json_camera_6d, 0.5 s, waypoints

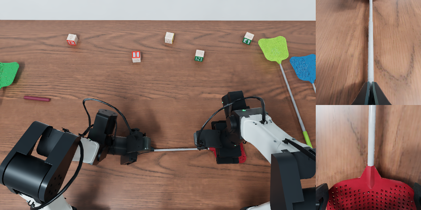R 192 136 882, -15 41 90, -6 -91 40, 85. L -25 144 887, 86 18 47, 2 92 -40, 5. Camera 893, -2 -41 -91
{"right": {"position": [0.192, 0.136, 0.882], "rotation": [-0.987, -0.009, -0.160, -0.057, -0.914, 0.402], "gripper": 0.085}, "left": {"position": [-0.025, 0.144, 0.887], "rotation": [0.503, -0.351, -0.790, 0.021, 0.918, -0.395], "gripper": 0.005}}

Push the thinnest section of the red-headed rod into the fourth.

{"right": {"position": [0.143, 0.138, 0.882], "rotation": [-0.982, -0.067, -0.178, -0.014, -0.907, 0.420], "gripper": 0.075}, "left": {"position": [-0.025, 0.144, 0.886], "rotation": [0.500, -0.352, -0.791, 0.019, 0.918, -0.397], "gripper": 0.001}}
